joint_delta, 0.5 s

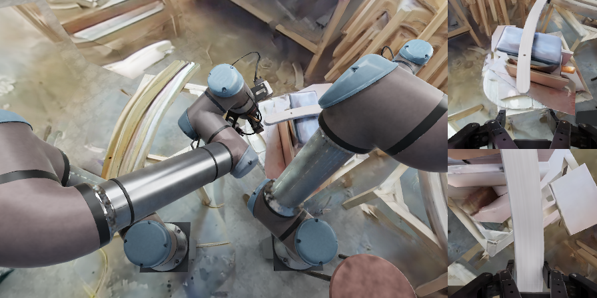R joints 45 -69 106 -133 -94 50, 498 -570 193, 3 -14 -99, 100 -9 4, 45. L joints 38 -94 127 -146 -93 -162, 400 -91 291, 20 -34 -92, -93 -36 -7, 67. Camera -34 14 1018, 41 1 -91, -1 -100 -1

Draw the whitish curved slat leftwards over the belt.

R540466546477477538460 L492504504491505489501
